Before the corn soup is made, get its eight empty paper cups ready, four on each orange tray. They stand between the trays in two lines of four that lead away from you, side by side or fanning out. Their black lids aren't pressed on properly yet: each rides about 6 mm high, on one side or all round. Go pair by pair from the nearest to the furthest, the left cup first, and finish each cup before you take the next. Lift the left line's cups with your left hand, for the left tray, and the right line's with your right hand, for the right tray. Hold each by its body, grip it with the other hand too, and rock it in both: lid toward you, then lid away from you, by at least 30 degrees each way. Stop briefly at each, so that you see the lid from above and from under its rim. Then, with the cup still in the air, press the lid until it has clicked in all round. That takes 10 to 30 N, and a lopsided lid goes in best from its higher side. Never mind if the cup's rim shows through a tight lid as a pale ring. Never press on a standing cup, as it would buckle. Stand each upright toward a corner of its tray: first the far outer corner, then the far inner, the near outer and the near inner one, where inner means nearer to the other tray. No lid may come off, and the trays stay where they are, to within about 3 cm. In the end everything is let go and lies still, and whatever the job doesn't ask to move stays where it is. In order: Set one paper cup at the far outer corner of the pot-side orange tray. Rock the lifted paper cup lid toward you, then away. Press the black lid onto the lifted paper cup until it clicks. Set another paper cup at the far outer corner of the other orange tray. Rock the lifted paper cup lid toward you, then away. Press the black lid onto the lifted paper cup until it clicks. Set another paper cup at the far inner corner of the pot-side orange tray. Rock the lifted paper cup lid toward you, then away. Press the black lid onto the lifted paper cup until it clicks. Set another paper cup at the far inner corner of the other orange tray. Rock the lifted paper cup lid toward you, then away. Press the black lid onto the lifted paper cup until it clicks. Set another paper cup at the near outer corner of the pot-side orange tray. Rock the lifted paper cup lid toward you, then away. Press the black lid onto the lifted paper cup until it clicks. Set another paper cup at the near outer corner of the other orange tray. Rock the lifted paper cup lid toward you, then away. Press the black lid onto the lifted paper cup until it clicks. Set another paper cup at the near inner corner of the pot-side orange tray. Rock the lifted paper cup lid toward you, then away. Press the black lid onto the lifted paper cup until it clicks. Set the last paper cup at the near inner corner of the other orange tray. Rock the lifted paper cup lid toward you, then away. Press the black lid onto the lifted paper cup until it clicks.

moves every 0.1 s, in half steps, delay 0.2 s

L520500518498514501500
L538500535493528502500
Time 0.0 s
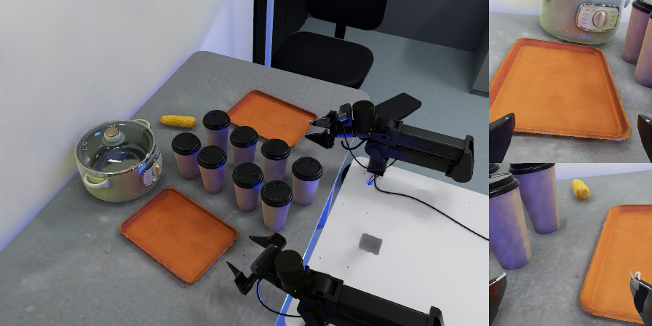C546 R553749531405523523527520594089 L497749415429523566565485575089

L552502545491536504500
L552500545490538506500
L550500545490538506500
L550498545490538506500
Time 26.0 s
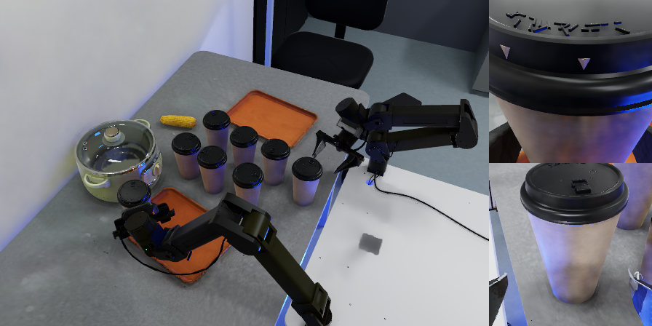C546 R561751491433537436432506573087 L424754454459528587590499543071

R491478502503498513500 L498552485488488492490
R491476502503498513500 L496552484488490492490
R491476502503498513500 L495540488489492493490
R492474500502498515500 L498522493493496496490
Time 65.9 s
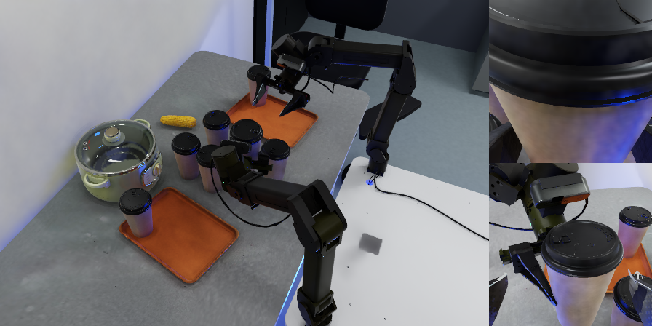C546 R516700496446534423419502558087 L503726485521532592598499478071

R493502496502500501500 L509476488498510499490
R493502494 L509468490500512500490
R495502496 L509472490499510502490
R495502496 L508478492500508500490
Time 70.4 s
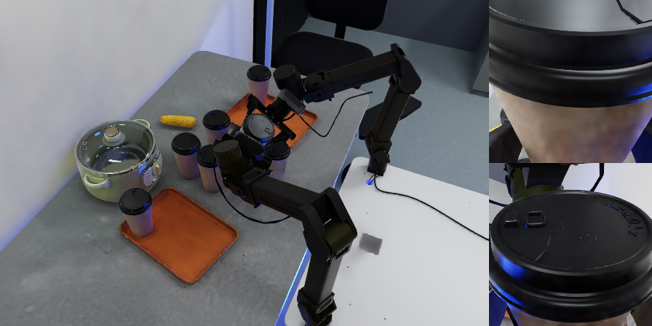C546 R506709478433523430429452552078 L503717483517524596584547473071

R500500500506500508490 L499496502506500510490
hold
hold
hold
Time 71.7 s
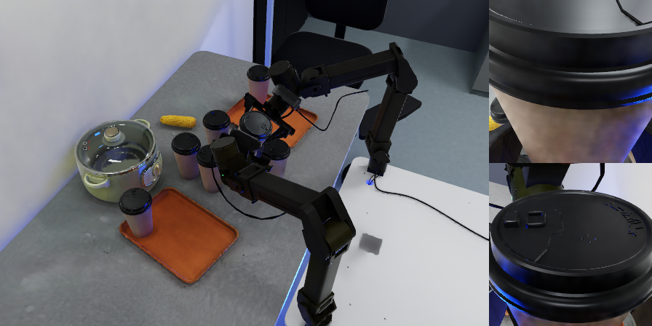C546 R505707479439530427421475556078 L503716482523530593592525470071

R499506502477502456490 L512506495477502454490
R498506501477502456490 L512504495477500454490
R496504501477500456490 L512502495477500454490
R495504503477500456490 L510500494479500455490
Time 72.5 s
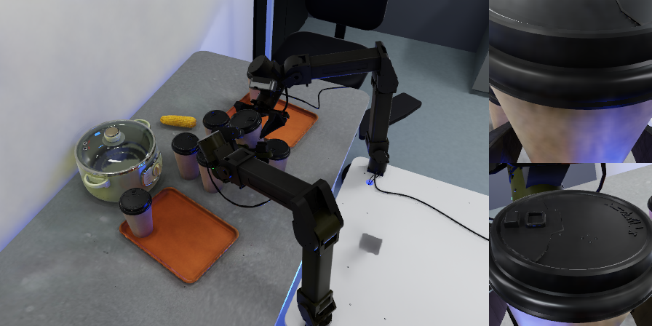C546 R503708480456537418422529555078 L506717481540537584591470470071

R496504501481500464490 L507496496481500464490
R498504501485500471490 L505498497486500469490
R500504500493502481490 L505498497493500481490
R500502500496502491490 L502500499496500491490
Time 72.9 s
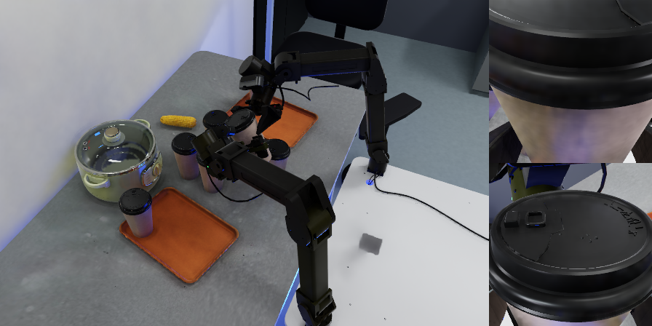C546 R502708480464536414432553550078 L508716480548537580581447475071

hold
hold
hold
hold
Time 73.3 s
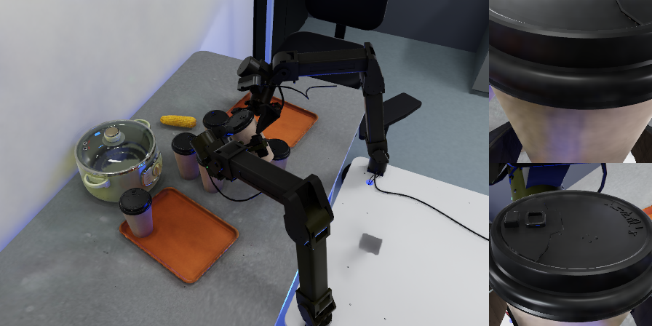C546 R502708480466536413435558549078 L508716480550536579578442477071

hold
hold
hold
hold
R500500500506500514490 L497502503507500512490
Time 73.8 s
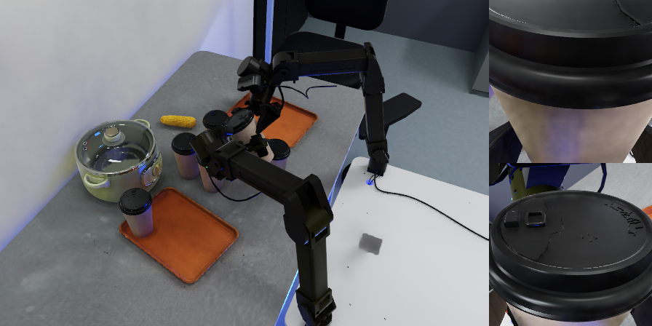C546 R502708480466536413435558549078 L508716480551535579577441477071

R502500501514500526490 L495502503512500526490
R502496499519500536490 L491502504519498538490
R502496499522500541490 L489500503521498543490
R502498499523500544490 L488500505523500546490
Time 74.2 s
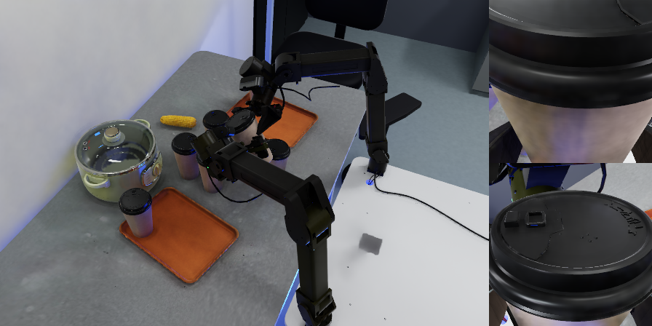C546 R503708480462536415429548552078 L508717480547536581583452474071

R502496499525500546490 L488500507523500546490
R502496499523500544490 L488498505523500546490
R502498499523498544490 L488498505523498546490
R502498499520498534490 L491498504517498536490
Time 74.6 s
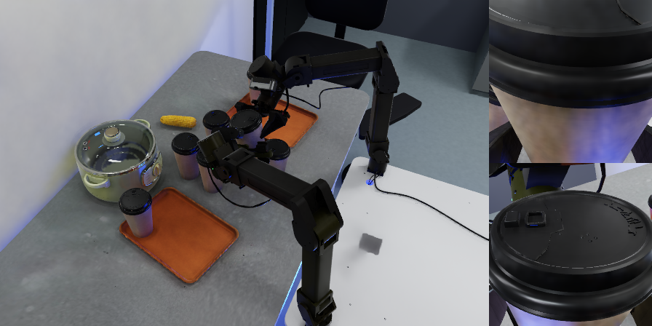C546 R504708479452536420421521557078 L507717481538536585592478469071

R502498501514500525490 L491496504514498526490
R501500498509500513514 L495496503506500514490
R500500500505500505511 L496498501504500507490
R501500498503500503510
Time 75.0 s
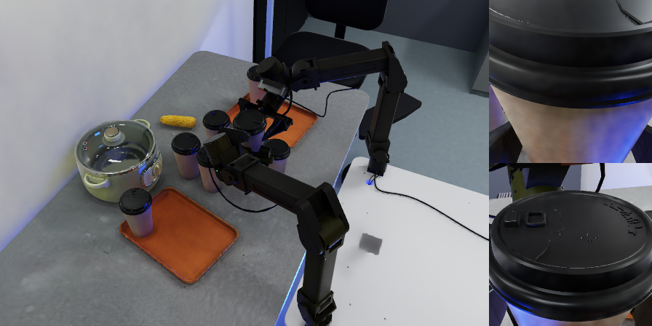C546 R504708479447534423418503558078 L505717481531535588595496468071

R505498497
R503498497
R502496499
R502496499
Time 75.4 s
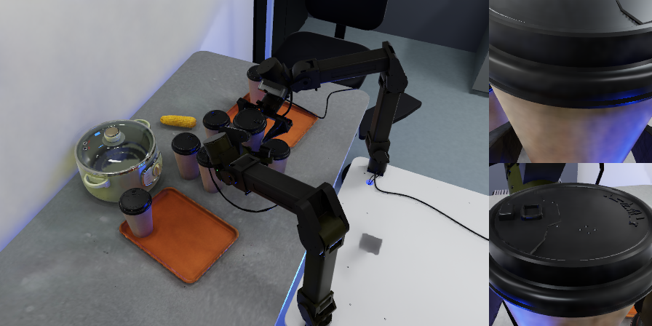C546 R504708479446535423419503559087 L505717482531534589595498468071

R517486521
R530476541
R542470553
R542470551
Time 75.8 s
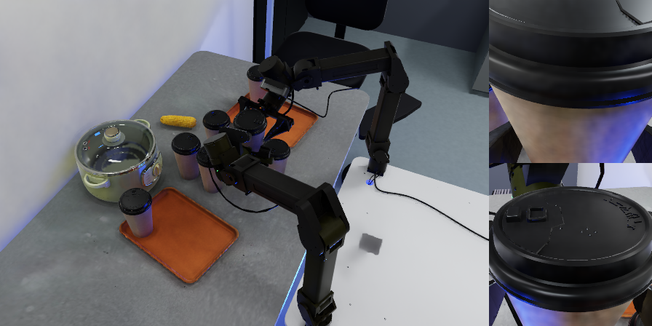C546 R506706483445535424419501559087 L505717482531534589595498468071

R534456536
R525442523
R512432501499496496500
R501434490501496490500
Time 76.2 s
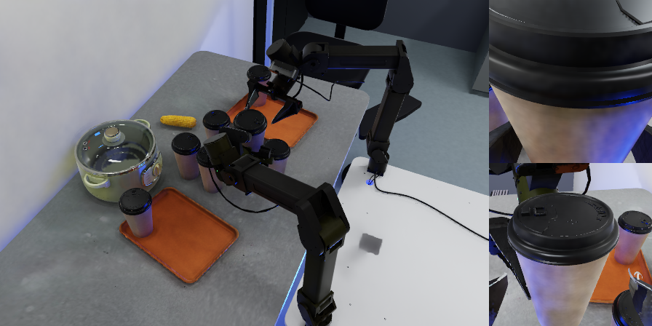C546 R511697491445534424419500559087 L505717482531534589595498468071

R482460466501498488500
R469486452501500490500
R459502443500502494460
R455504444499502496460
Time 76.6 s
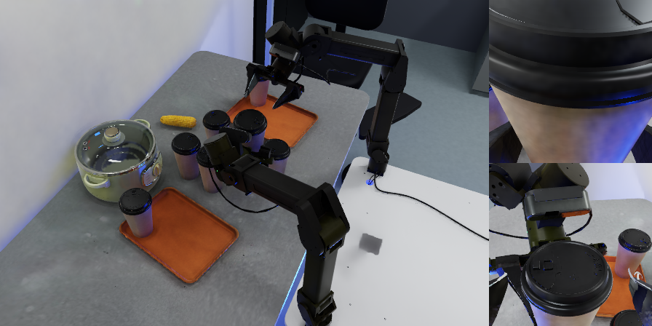C546 R509687485448537423418501557087 L505717482531534589595498468071

R458504449499502498470
R463510455499502498489
R474516472
R483520485
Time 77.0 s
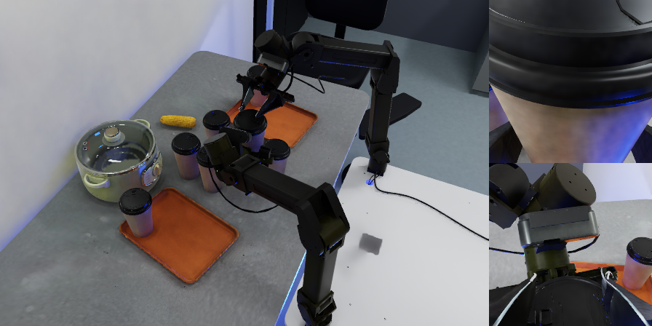C546 R503687476448537423417502556046 L505717482531534589595498468071

R490528497
R494532498
R498520501
R499518502 L502496501
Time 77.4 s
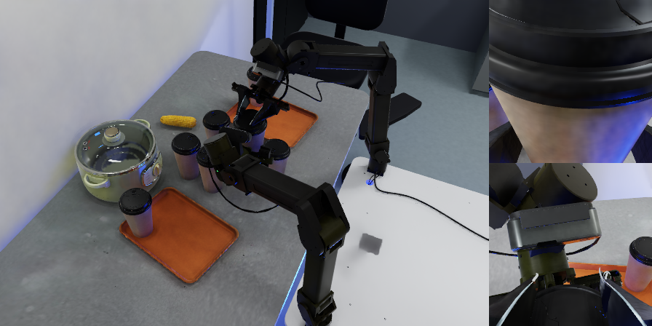C546 R500692473448537423418502557044 L505717481531535589595498468071

R499524502 L502494501
R500528500 L502494501
R500532500500502494500 L502492501
R500534500500502492500 L504490501
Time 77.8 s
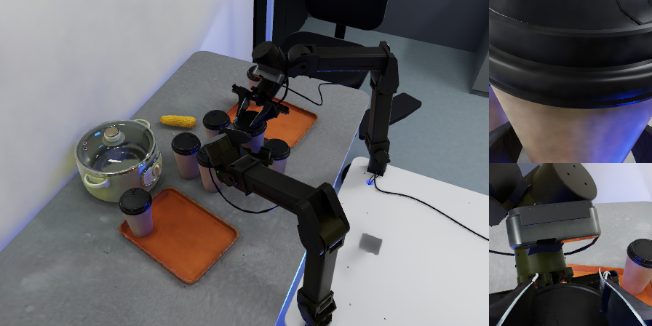C546 R500693473447535423418500557044 L505718481530536588595497469071

R499532502501502490500 L503484503
R499532502501502488500 L501480502
R500532500501502488500 L502480501
R500534500503502488500 L501482502
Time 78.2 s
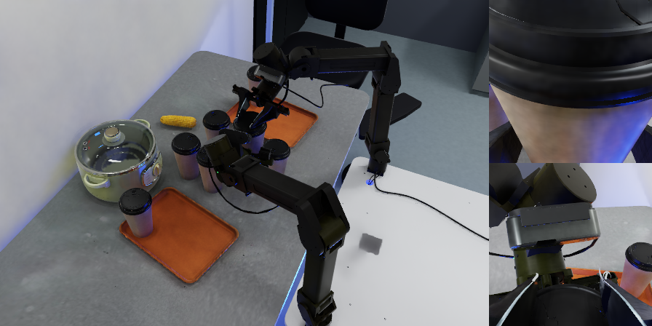C546 R500693473446533423418499557044 L505718481530536588595497469071

R500536500504502486500 L503484503
R500534500504500486500 L503484503
R500532500503500488500 L501482502
R500530500503500488500 L501482502
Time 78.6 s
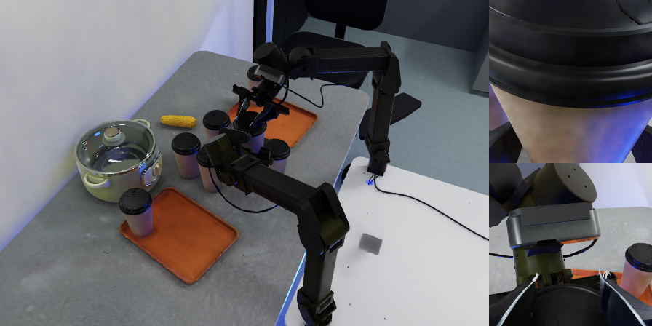C546 R500693473446533423418500557044 L505718481530537588595497469071

R502524501501502490500 L503482503
R502524501501502490500 L503482503506502502490
R502526501503502490500 L503486503
R502526501503500490500 L502488501
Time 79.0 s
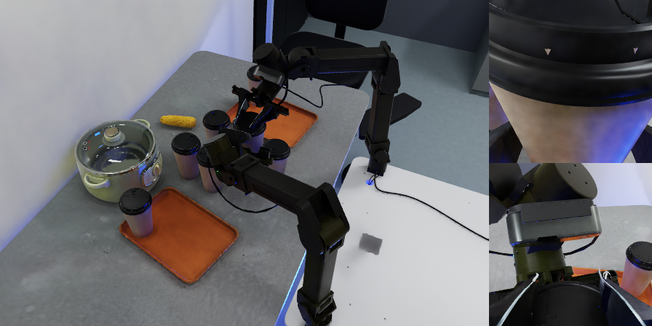C546 R500693473446533423418500557044 L505718481530536588595497469071

R500528500503500490500 L502490501
R500528500503500490500 L502492499
R500530500503502488500 L504494499
R500530500503502488500 L504494499
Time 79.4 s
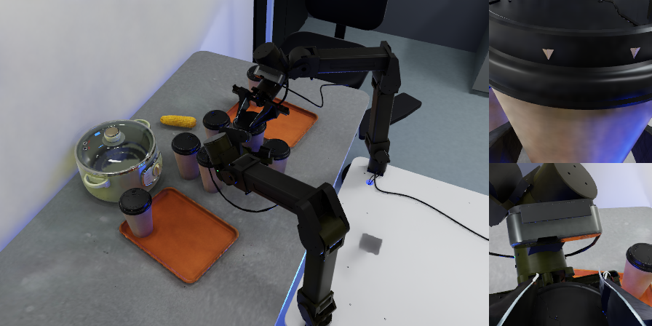C546 R500693473446533422418500557044 L505717481530536588595498469071

R499532502505502489500 L502496501
R499532502505502489500
R499534502505502489500
R499534502505502489500
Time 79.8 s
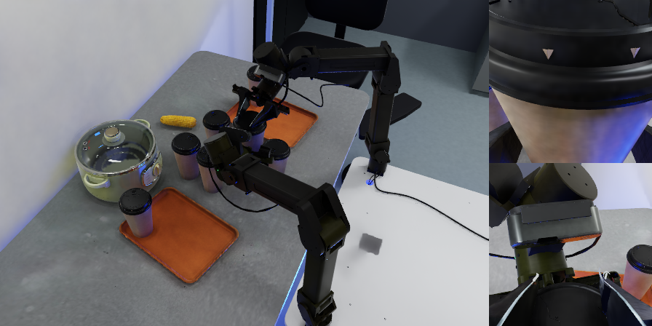C546 R500692473446532422418500557044 L505717481530535589595498469071

R499534502505502489500
R499504502505502489500 L502502501
R499474502505502489500 L502506501
R499452504505502491500 L500512500
R498462506504504495500 L497526497494498500490
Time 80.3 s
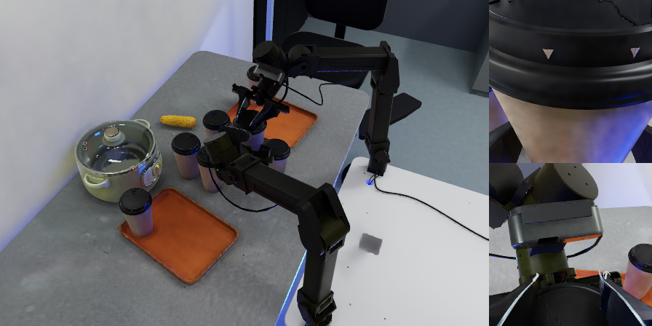C546 R500690473448535422417502556044 L505714482531532589595498467071

R503452511 L490542497487494501490
R506432516 L485552496484490500490
R507434512 L482556497481488501490
R522466527496506505540 L453560491478474498490
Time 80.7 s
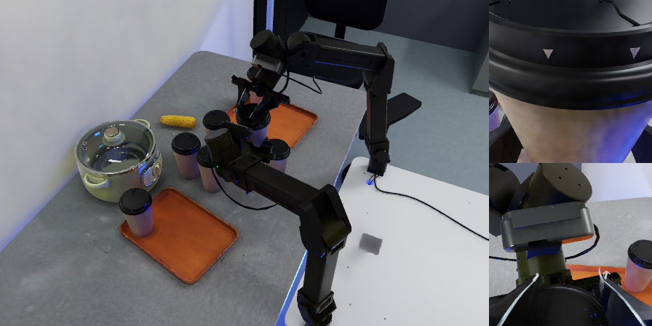C546 R500684474448539424418504558044 L507709482536526590593501463071

R533494540496510505540 L423562487478462498490
R536496549497514510531 L403554484480454497490
R535492547496514514511 L403548484484454498490
R534506542497516512500 L403546484484454498490
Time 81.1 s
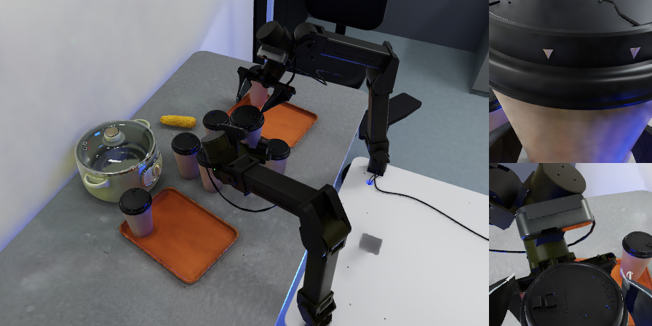C546 R505682480445540427422506562080 L501711481528528592596500471071

R533512540499516512500 L403546484485454496490
R532514536499518512500 L401546481485452496490
R530516533499516512500 L399544481485452496490
R529520531499518512500 L400546479485452496490
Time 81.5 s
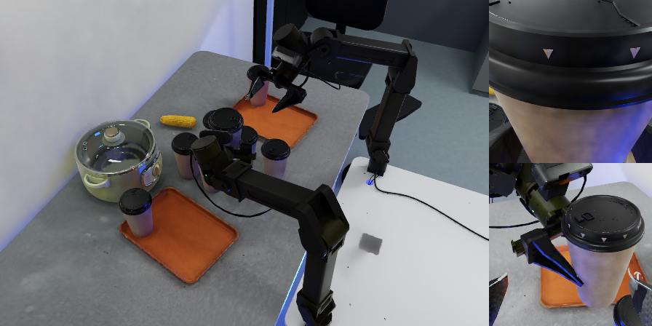C546 R512688487438540433428505569087 L487711479508528595600500491071

R527522530499518512500 L400548479485452494490
R526520528499518512500 L400550479487452494490
R526520526499516512500 L399552477486452496490
R526522526499516512500 L401558477486452496490
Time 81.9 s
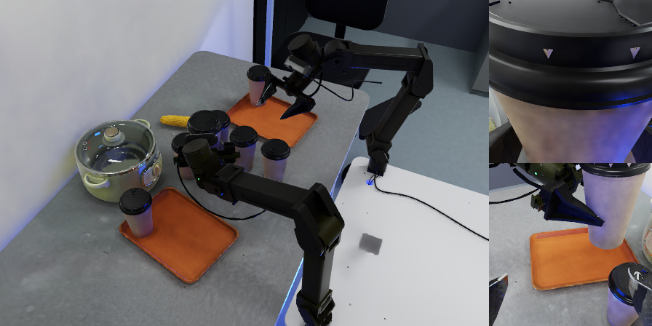C546 R519698492431540440436505577087 L473712477489529595599499512071

R524524525499518512500 L401564475487452494490
R523524523499518512500 L407572477487452494490
R523524523498518514500 L409580475487452494490
R523524523500516515500 L421590478487452494490
